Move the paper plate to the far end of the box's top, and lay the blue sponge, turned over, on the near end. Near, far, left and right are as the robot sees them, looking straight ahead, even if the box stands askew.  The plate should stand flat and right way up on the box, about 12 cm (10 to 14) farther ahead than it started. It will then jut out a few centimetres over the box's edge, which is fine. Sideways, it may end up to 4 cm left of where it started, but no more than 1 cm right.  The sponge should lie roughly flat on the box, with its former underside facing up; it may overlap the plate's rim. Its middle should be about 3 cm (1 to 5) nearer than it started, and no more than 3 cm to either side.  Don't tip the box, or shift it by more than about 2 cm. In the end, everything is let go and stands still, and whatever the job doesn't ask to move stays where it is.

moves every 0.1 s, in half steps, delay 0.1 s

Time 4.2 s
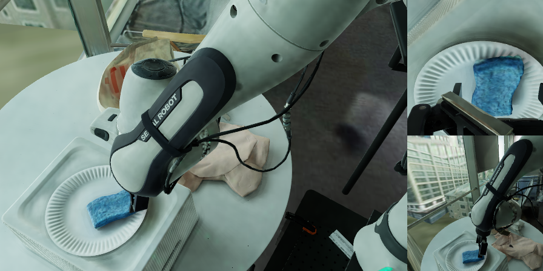C552 R454675340473596488540500408087e551534323

R491536495
R492524497
R494512500
R495504503
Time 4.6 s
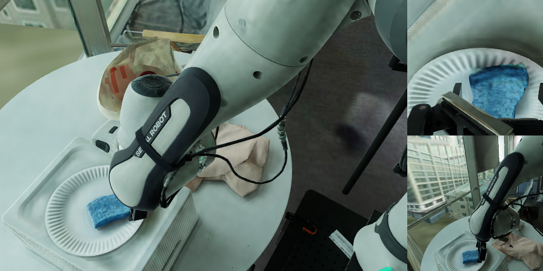C552 R454681339473596489538500407087e547538324

R497500503
hold
hold
hold
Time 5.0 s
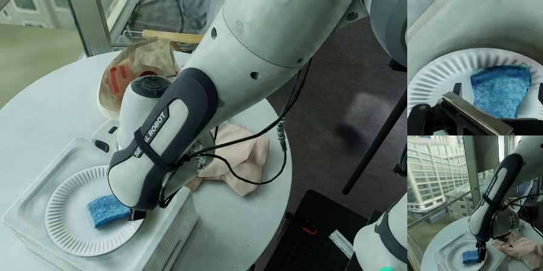C552 R453682339473596489538500407087e546538324

hold
hold
R500500500500500500460
R500500500500500500460
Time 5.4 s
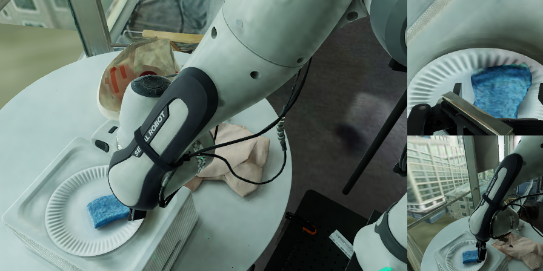C552 R453682339473596489538500407086e546538325

R500500500500500500460
R500500500500500500460
R500500500500500500460
R500500500500500500460
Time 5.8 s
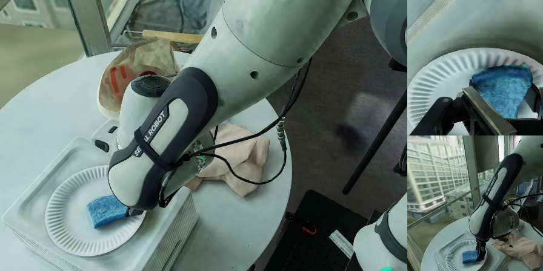C552 R453681339473596489538500407056e546538325

R500500500500500500460
R500500500500500500460
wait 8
R500492500
R500484500
R506470494499508497490
R513456487499514496490
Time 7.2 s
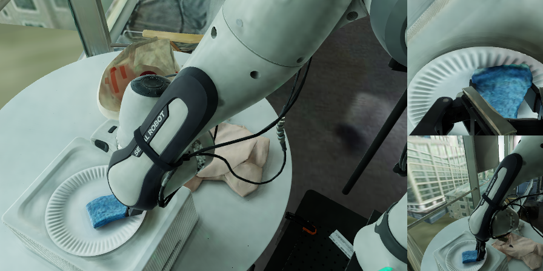C552 R453681339473596489537500407056e547538324

R530450468498532489490
R547452448496548482490
R569458428496560475490
R580464419495568471490
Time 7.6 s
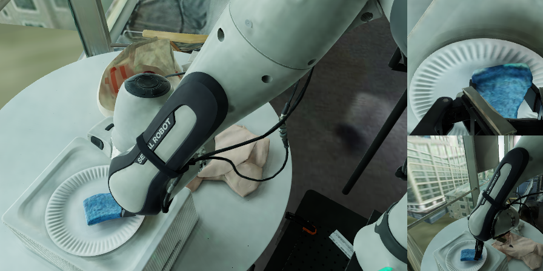C552 R453677336474596492522498402056e549536320

R586466419495574471490
R589468425493576470490
R591470431493578470490
R590470433494578468490
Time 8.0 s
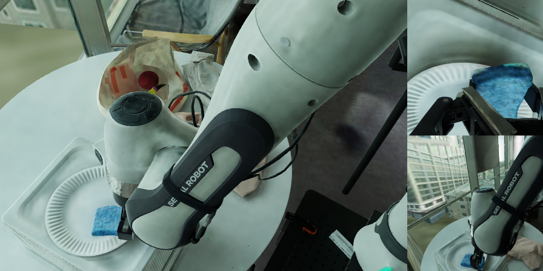C552 R460674324484599496487494401056e554532311

R589470435496578469490
R588470435498578470490
R588480441498566474490
R587490449499556477490
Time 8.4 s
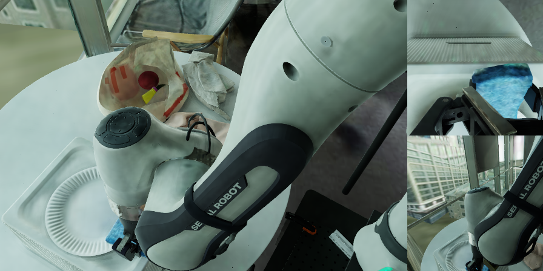C552 R469672313495600496450494413056e559529308

R586506464500538481490
R583518473503524486490
R568520485503512491490
R551518492502508494490
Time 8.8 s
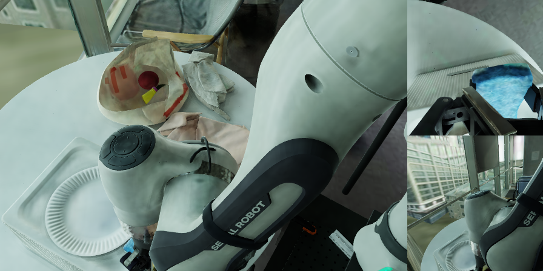C552 R478674306502600495436497423056e561528307

R524510504501506496490
R507508511501506496490
R492506516501506496490
R482506523
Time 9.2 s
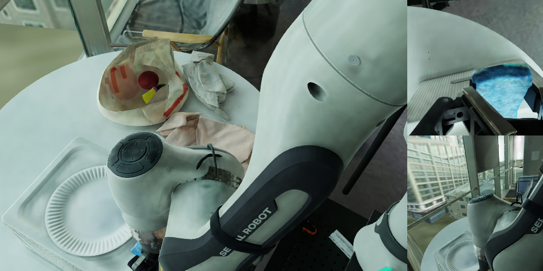C552 R480676306503600495435498424056e561528307

R466508531
R458508536
R450510542
R445510545500500494490
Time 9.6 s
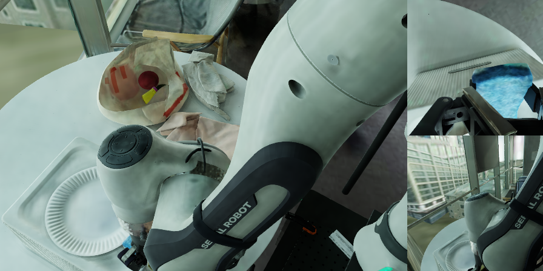C552 R474676310501600496434497425056e558530307

R440510547501500492490
R438512547501500492490
R437512544501500492490
R437512544499502491490
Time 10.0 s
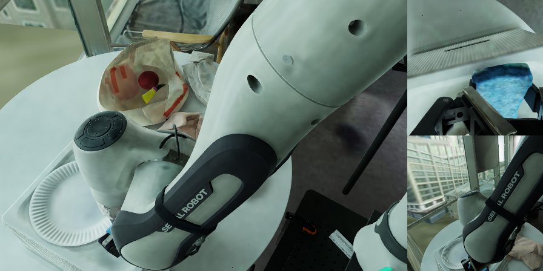C552 R464676317500600496434497425056e552533307

R437512542499502491490
R440512541499502491490
R453512533499500491490
R466512525499500491490
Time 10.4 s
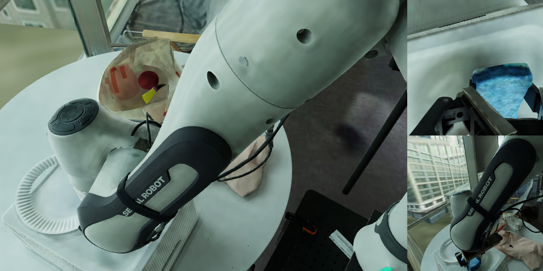C552 R454676323500600496434497425056e545538308

R483510513499500491490
R496508507499500491490
R505508504499500491490
R510506501499500491490
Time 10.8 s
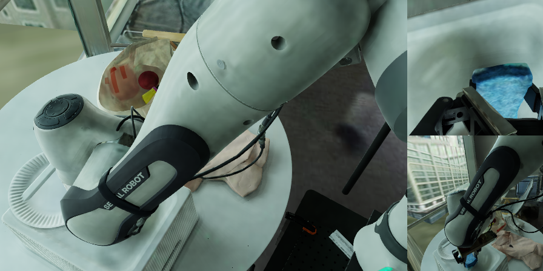C552 R449677325500600496434497425056e542540308

R510506501499502491490
R512506502499502491490
R512506502499502491490
R512506502500502494490
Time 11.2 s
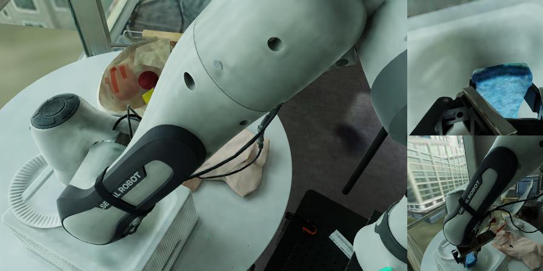C552 R449677325502600496434498425056e542541308

R512506502
R510506501
R508504501
R504500501
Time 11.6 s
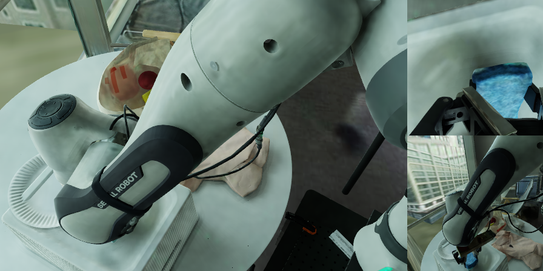C552 R450678325504600495434499425056e541541308

hold
R499494502
R499494502
R499494502
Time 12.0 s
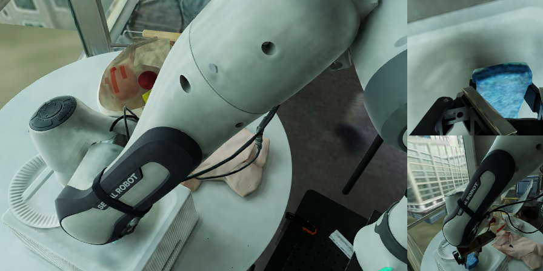C552 R451678325505600496433500425056e541542308

R499494502
R499494502
R499494502
R499494502
R499496502
R503486499
R503476497499502504490
R507452492494506506490
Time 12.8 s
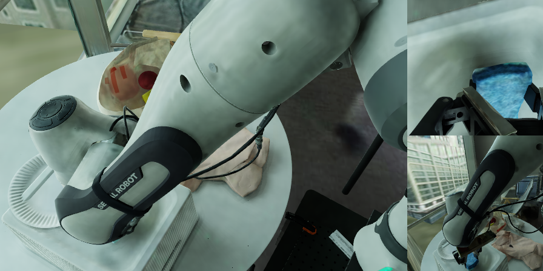C552 R450678325504600496433500426056e541541308

R513430487489512507490
R510414482475524513490
R510408478463534515490
R503412478449544519490
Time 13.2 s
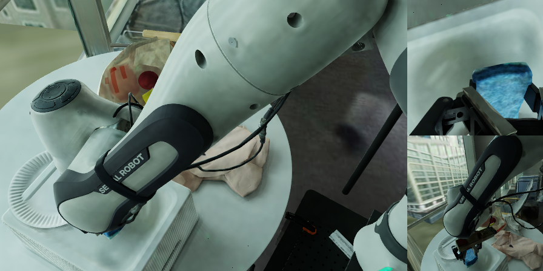C552 R450671324500600490427493432056e546537310

R499420477440548520490
R494434475435548518490
R492444474432548515490
R486452472430548512490
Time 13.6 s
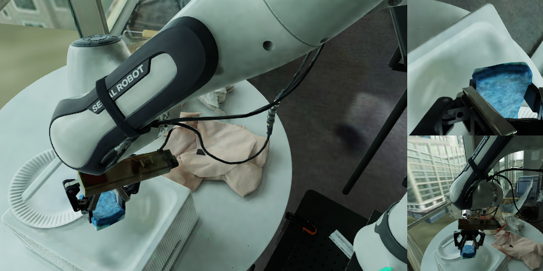C552 R450660322486592465414471458056e552533316

R482458473431546510490
R479464474430544508490
R477470475427542505490
R474478478425538502490
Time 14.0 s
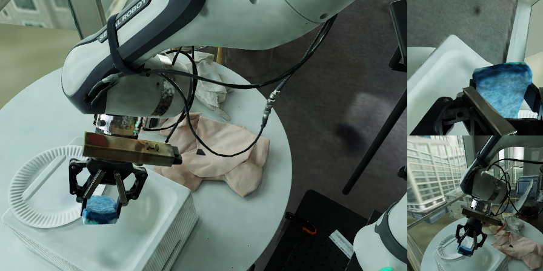C552 R448654319471574440409459494056e554532321

R472490482424536500490
R469504485423532495490
R467514487422530495490
R461524489420526492490
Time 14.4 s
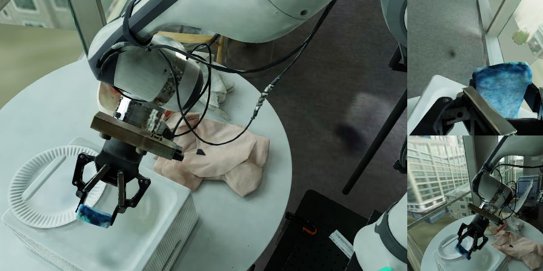C552 R447651315460548422410466526056e550536327

R458530492417524489490
R460536499422520486490
R463542504429516486490
R469548517452512486490
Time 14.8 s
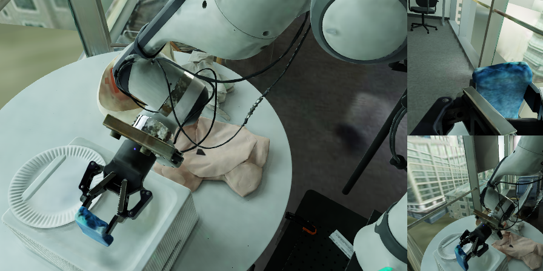C552 R446654313453518414412486545056e542545335

R476550526473508487490
R485544537492506487490
R492534544504504489490
R502526549510502491490
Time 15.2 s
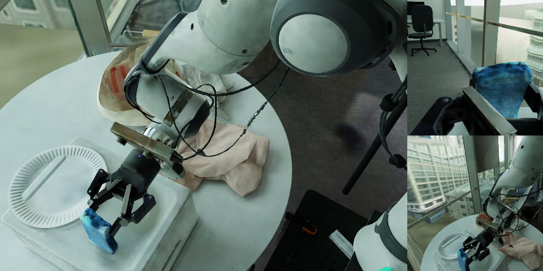C552 R446661315451509414413499550056e536554341

R512530557513502492490
R517534561514502490490
R521536562514502490490
R523538563516502491490
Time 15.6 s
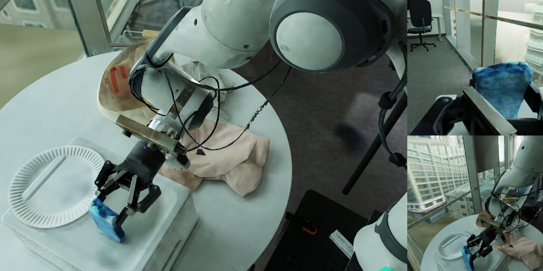C552 R448663322450513414413500550056e537554343

R527546564518500489490
R529558565523500487490
R531570565526500486490
R531582563529502482490
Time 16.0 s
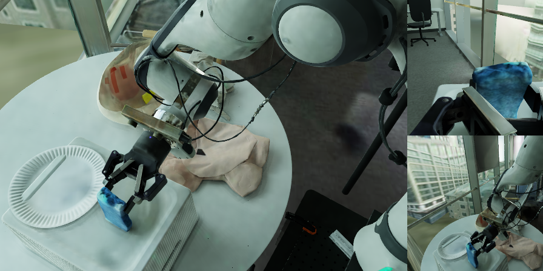C552 R451663328451516415413500550056e538554344

R532594561534502480490
R527598551534502480490
R524600540534500482490
R520596528529500484490
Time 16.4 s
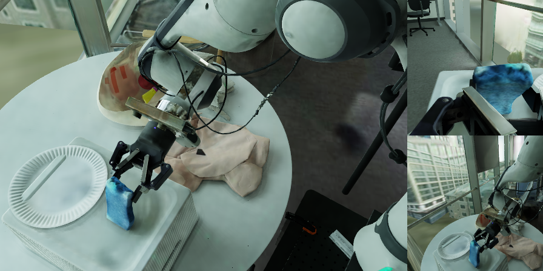C552 R454665335451524416414500550056e540552345

R515590518525500487490
R513588513523500489490
R512586508521500488490
R511584506521500488490
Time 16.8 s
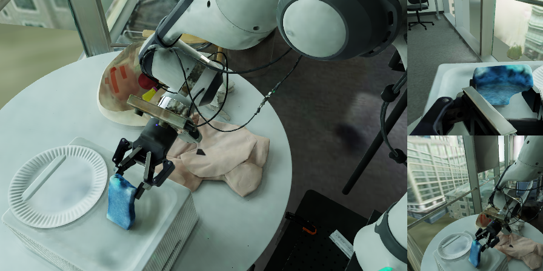C552 R455666337451527417414500551056e540552345

R511584506521500488490
R509582503520500490490
R509582503520500490490
R509582503520500490490
R509582503520498490490
R509582503520498490490
R509582503520498490490
R509582503520498490490
R510582501520498490490
R510582501520498490490
R510580501520498490490
R500500500500500500490
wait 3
R500494500
R500488500497500501490
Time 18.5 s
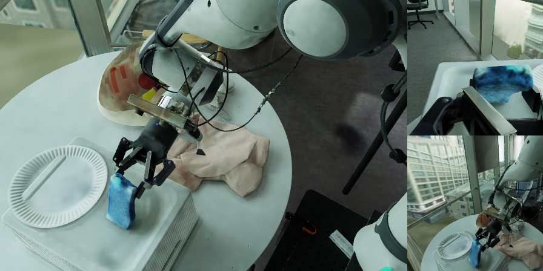C552 R455666338451528417414500551056e540552345

R497482490494500504490
R492474480492498506490
R484480465492500506490
R478488452492500506490
